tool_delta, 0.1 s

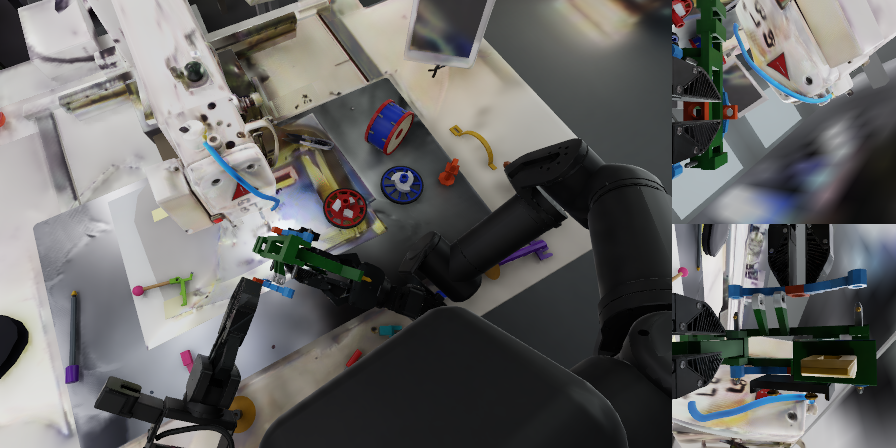R -71 597 196, -92 -27 28, 33 -20 92, 16. L -125 520 123, 33 -19 92, 41 -85 -32, 19. Camera 757, 0 92 39, 100 0 0

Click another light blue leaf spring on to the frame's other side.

R500500500500500500484 L501500502500499500481
